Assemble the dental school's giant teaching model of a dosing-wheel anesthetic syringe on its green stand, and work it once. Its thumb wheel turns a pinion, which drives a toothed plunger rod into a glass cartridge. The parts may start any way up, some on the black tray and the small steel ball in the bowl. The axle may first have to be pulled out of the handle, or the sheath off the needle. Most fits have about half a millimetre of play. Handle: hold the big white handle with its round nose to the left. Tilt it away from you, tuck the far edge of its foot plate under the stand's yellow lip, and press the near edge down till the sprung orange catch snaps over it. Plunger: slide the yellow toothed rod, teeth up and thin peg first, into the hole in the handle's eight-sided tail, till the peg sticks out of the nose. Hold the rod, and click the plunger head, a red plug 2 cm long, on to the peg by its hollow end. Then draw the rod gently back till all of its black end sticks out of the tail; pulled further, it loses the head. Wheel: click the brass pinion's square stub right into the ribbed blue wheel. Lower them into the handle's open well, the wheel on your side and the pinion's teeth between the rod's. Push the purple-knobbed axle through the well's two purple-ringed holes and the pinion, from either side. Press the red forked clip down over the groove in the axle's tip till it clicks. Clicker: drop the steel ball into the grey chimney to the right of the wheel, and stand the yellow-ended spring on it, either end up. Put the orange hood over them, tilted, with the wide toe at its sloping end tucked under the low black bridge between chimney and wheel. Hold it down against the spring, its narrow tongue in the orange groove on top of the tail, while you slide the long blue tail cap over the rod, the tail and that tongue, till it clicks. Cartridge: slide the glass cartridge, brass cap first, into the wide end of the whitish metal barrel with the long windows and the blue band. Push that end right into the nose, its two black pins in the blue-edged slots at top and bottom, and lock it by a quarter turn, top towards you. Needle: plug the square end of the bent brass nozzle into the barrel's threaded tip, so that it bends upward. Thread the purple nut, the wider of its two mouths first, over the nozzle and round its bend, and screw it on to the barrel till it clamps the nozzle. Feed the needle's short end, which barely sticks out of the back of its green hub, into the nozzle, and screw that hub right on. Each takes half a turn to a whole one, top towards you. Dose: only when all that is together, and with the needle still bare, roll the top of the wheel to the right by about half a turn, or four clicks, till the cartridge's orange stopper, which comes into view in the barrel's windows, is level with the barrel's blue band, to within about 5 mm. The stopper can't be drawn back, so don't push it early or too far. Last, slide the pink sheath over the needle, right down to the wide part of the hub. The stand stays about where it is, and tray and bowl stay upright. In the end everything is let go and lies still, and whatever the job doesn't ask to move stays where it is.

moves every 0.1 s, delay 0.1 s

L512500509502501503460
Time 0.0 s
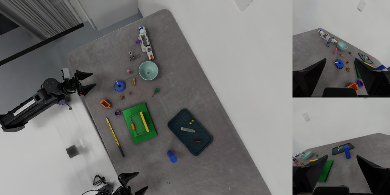C584 R496689170585513551547527416087 L429697299592521534540450423087

L524499517503501506460
L532493521506502506465
L525486516507502502484
L524487518508502502494
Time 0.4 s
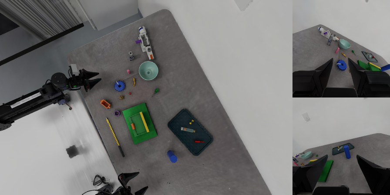C584 R496689170585513551547527416087 L436700304589530533544454423041

L528491520507502505500
L532493523507502506500
L523493516506501504500
L523494516505502504500
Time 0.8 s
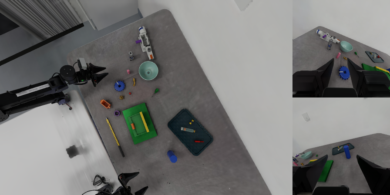C584 R496689170585513551547527416087 L446698311588535533545462419038

L527495519505503506500
L532495523506503507500
L522497516505502505500
L521501516504503506500
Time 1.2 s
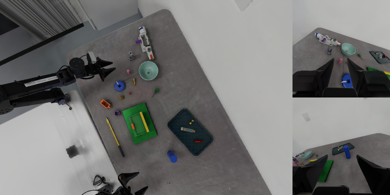C584 R496689170585513551547527416087 L456697318586540532545470416038

L526503518504503508500
L531503522504504509500
L521503514503503506500
L521506514503503507500
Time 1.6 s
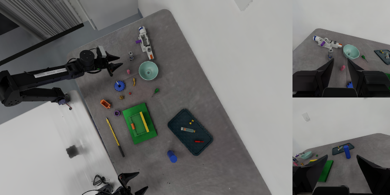C584 R496689170585513551547527416087 L466698325583546531545477414038

L526509518503504508500
L530510521504504509500
L519509514503503506500
L520509514503504506500
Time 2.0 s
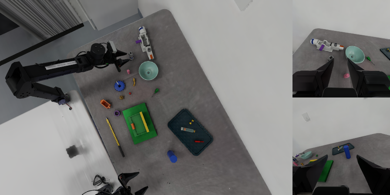C584 R496689170585513551547527416087 L475700332580552529543484411038

L526510518503505508500
L530511521503505509500
L519511513502504507500
L519512513501504507500
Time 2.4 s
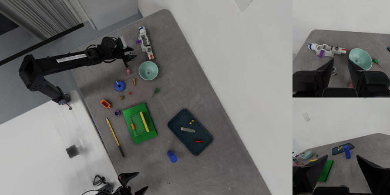C584 R496689170585513551547527416087 L485703339577557527539490409038

L525512517502505508500
L528513519502506508500
L519513513501505507500
L515515508501504506500
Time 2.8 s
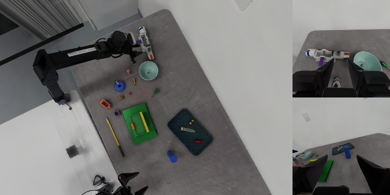C584 R496689170585513551547527416087 L494706345574563525535496407038

L514516506500503504500
L513516505500503503500
L511514504500503503500
L510511503500503503500
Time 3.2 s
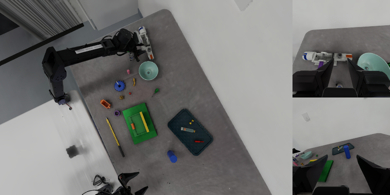C584 R496689170585513551547527416087 L498710349572566524533498406038

L508510502500502502500
L507511500
L507510500500502502500
L507510501
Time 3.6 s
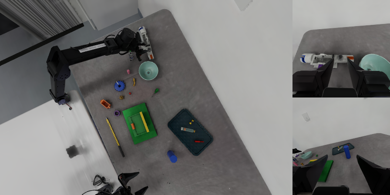C584 R496689170585513551547527416087 L501712350571567523531499405038

L507509502
L505509501
L503507499
L501506498
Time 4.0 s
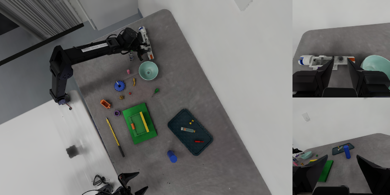C584 R496689170585513551547527416087 L503713351571567523531500405038

L501505499
L501505499
L501505499
L501505499
L501505499
L501505499
L501503499
L501501499
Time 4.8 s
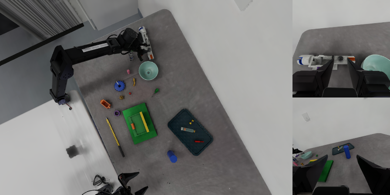C584 R496689170585513551547527416087 L503714351570568522531500405038

hold
hold
L501501499
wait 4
L504507501
L506512502
L506513502
L505509502500501500500
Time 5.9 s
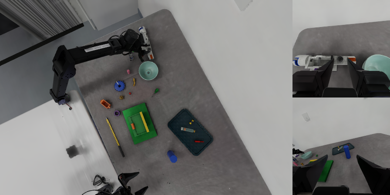C584 R496689170585513551547527416087 L504718351570568522530500405038

L505506503
L504506502
L504506502
L504506502
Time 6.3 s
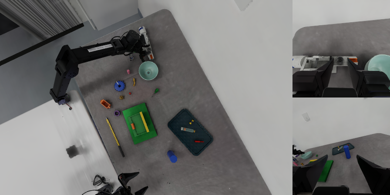C584 R496689170585513551547527416087 L505721351570569521529499404038

L503503502
L502503501
L503503502
L502502501
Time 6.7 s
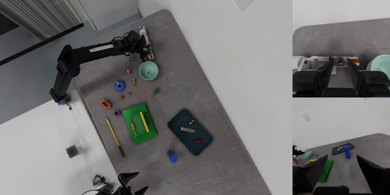C584 R496689170585513551547527416087 L506723352570568521529499404038

hold
L500500501500500500462
L500500501500500500462
L500501501500500500477
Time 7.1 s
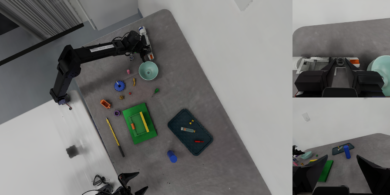C584 R496689170585513551547527416087 L507723352570568521529500404022

L500501500500500500482
L500501500500500500482
L500501500500500500482
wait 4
L500495500
L500490500
L498482499
L497474499
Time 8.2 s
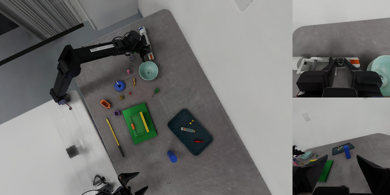C584 R496689170585513551547527416087 L506723352569569520529499404020

L497466499
L500459501502500496490
L502466503503500496490
L502477504503499496490
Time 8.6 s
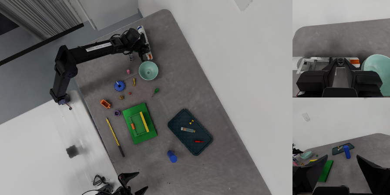C584 R496689170585513551547527416087 L505717350568571519529498404020

L501486504502499497490
L501487504502499497490
L502486504503499497490
L502486504503499497490
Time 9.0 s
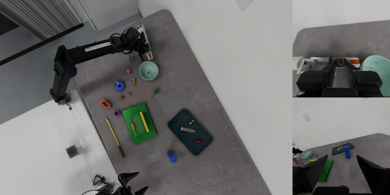C584 R496689170585513551547527416087 L505716350568571519529498404020

L502486504503499497490
L502485504503499497490
L502485504503499497490
L503487504502500497490
L502490504502500498490
L502490504
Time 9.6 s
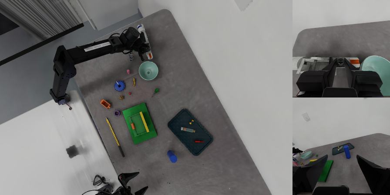C584 R496689170585513551547527416087 L505714350569570519529499404020

L502490504
L502490504
L502491503
L502491503
L502491503
L502491503
L502492504
L502491504
L501492503
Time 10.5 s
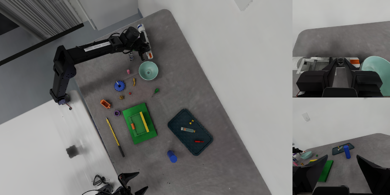C584 R496689170585513551547527416087 L505714350569570520529499404020

L501493503
L501494503
L501494503
L501494503
L500472497500498499490
L500451490499496500490
L500440475497494501490
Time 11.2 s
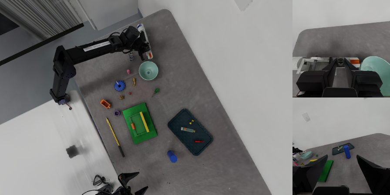C584 R496689170585513551547527416087 L504710350568571520530498405020

L499443463496493502490
L496459453493494505490
L493469450492496506490
L493480456494497505490
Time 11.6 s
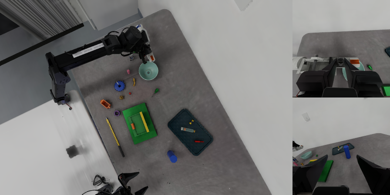C584 R496689170585513551547527416087 L506691335565574519535494406020

L494487462496497504490
L495491466498497503490
L496493480499497502490
L496494478499498502490
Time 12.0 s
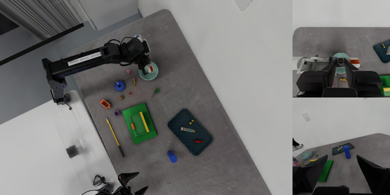C584 R496689170585513551547527416087 L504687319560578515536490407020

L496497473499497503490
L496497465499498503490
L497497474
L496498478499498502490
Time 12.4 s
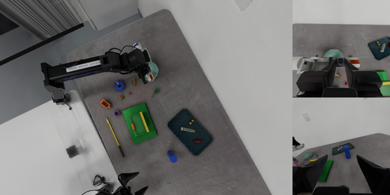C584 R496689170585513551547527416087 L504686307558580513536489407020

L495498476500497503490
L495498466500498503490
L497496474
L496496478500498501490
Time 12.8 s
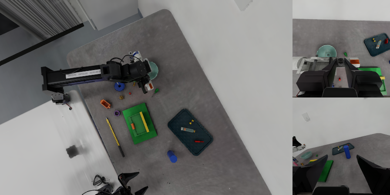C584 R496689170585513551547527416087 L503686295555583511536489407020

L495498477501497503490
L495498467501498503490
L497497475
L497499478501498502490
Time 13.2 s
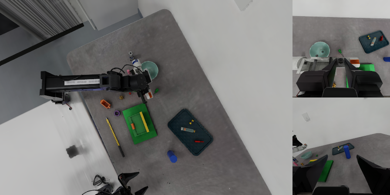C584 R496689170585513551547527416087 L503686283553584510535489407020

L496499477502497503490
L496500468502498503490
L497502477
L497501480501498502490
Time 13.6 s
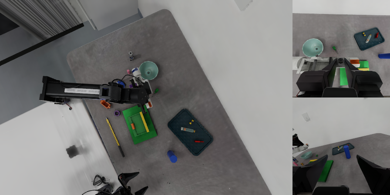C584 R496689170585513551547527416087 L502685271552585510535490407020

L497500478503498502490
L496500468503499502490
L496501476
L496501480502498502490
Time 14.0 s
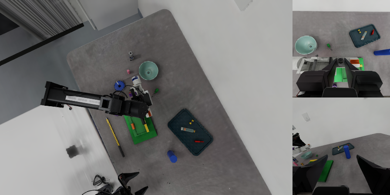C584 R496689170585513551547527416087 L502685260550586509533490406020

L497500479503497502490
L497500469504498502490
L496502478503499502490
L495504481504499502490
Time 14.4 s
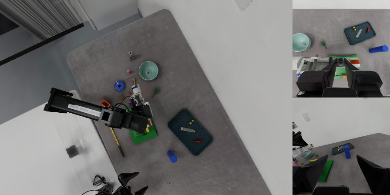C584 R496689170585513551547527416087 L501685248549586509533491406020

L497505480504499501490
L497507471504501500490
L496506478503501501490
L497508482504498501490
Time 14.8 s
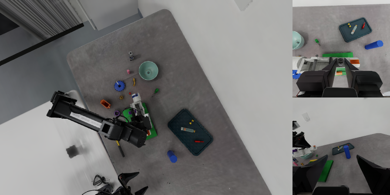C584 R496689170585513551547527416087 L500687236549587508530492405020

L498511482505496500490
L498515478505496500490
L497512481504497501490
L498512492504496500490
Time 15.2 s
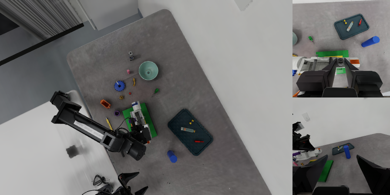C584 R496689170585513551547527416087 L500692226549587510530494405020

L499513501505495500490
L500514501505495499490
L501510499504496499490
L500510500504497499490
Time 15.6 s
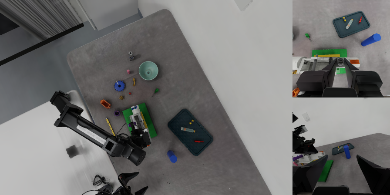C584 R496689170585513551547527416087 L500696222548587512533495406020

L500508502504497499490
L500506503504497499490
L501504503504497499490
L500507503504497500490
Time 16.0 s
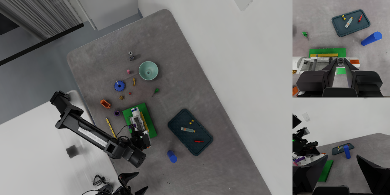C584 R496689170585513551547527416087 L500699220549586513534495406020

L500507504504497500490
L500503505504497499490
L500501506504497499490
L500501507504498499490
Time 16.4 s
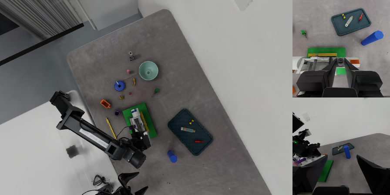C584 R496689170585513551547527416087 L500701219548586514535495406020

L499501508504498500490
L499500507504498500490
L499498508504498500490
L499500508504498500490
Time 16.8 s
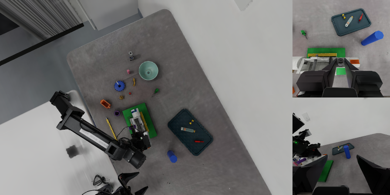C584 R496689170585513551547527416087 L500701219549586514535495406020

L498502508504498500490
L499502508504498500490
L499500507504498500490
L499497507503498499490
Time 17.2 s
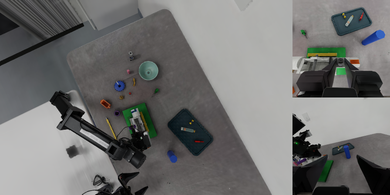C584 R496689170585513551547527416087 L500702219548587514535496406020

L499498508504498500490
L499500508504498500490
L499499507504499500490
L499500507504499500490
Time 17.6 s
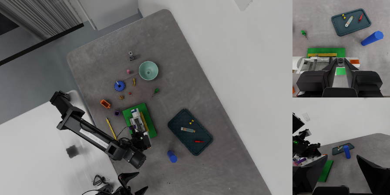C584 R496689170585513551547527416087 L500701219548586514535495406020

L499500508504498500490
L499500508504498500490
L499500508504499500490
L499500508504498500490
L499500507504498500490
L499499507504498500490
L499500508504498500490
L498501508504499500490
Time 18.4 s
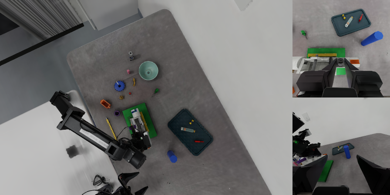C584 R496689170585513551547527416087 L500701219549586514535495406020

L498501508504499500490
L499499507503499500490
L500496507503498499490
L499496507503498499490
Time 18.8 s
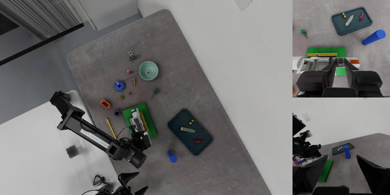C584 R496689170585513551547527416087 L500702219548587514535496406020

L499496507503498499490
L499497508503498499490
L499497507503499499490
L499497507503499499490
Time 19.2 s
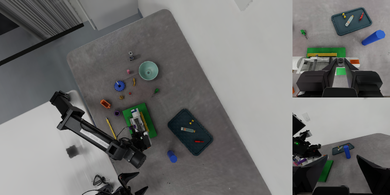C584 R496689170585513551547527416087 L500702219548587514535496406020

L499496507503499500490
L499496508504498500490
L499497508504498500490
L498502508504499501490
